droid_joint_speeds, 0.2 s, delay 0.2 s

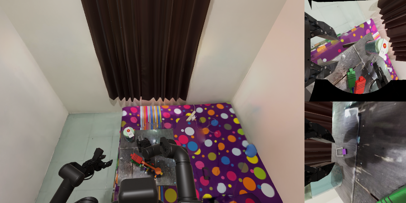R joints -98 -1 151 -80 27 20 23, 596 25 54, 65 21 -73, -26 97 5, 55. L joints 13 50 15 -140 57 75 -1, 390 258 154, 55 -33 -76, -51 -86 0, 62. Camera -40 -46 1335, 65 -2 -76, 0 -100 2

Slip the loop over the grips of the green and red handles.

[0.09, -0.11, -0.20, 0.03, 0.24, -0.08, 0.20, 0.48, 0.00, 0.00, 0.00, 0.00, 0.00, 0.00, 0.00, 0.42]
